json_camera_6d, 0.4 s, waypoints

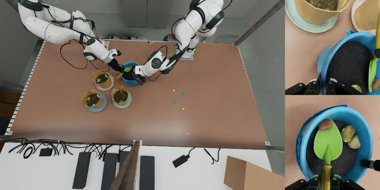R -179 -211 972, 48 39 79, 82 11 -55, 17. L -46 -152 978, -40 14 91, -65 -74 -17, 12. Camera 1047, 1 -31 -95
{"right": {"position": [-0.179, -0.211, 0.972], "rotation": [0.306, -0.914, 0.266, 0.824, 0.114, -0.555], "gripper": 0.017}, "left": {"position": [-0.046, -0.152, 0.978], "rotation": [-0.650, 0.654, -0.388, -0.646, -0.744, -0.171], "gripper": 0.012}}

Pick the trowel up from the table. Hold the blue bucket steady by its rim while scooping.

{"right": {"position": [-0.177, -0.213, 0.972], "rotation": [0.313, -0.913, 0.263, 0.833, 0.131, -0.538], "gripper": 0.000}, "left": {"position": [-0.042, -0.155, 0.985], "rotation": [-0.648, 0.670, -0.362, -0.666, -0.729, -0.156], "gripper": 0.000}}
